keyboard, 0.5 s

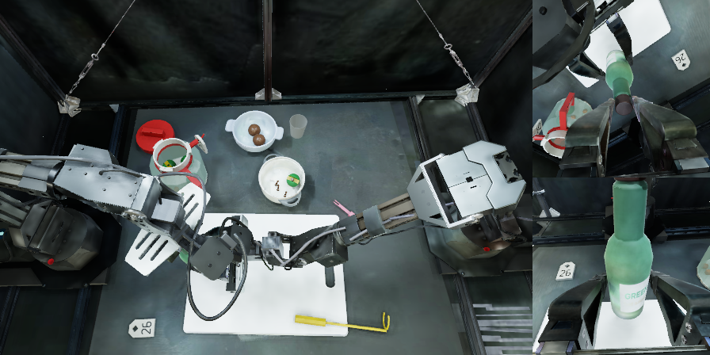R -152 698 164, -98 22 2, 2 0 100, 47. L -158 590 162, -1 100 0, -56 0 -83, 20. Camera 811, -1 90 44, 100 1 0

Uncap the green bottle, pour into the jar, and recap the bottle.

R> f1 w1 x46 L> w1 q1 x20
